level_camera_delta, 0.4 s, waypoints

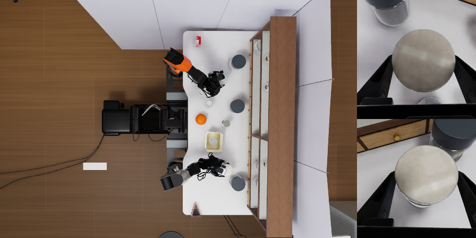R 304 1892 -363, 81 49 -31, -35 0 -94, 77. L 276 1894 198, 67 71 23, 33 -1 -94, 78. Camera 2001, 1 100 -3, 100 -1 0

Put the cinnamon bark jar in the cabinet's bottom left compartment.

R500501499501499501490 L501500501501500501489
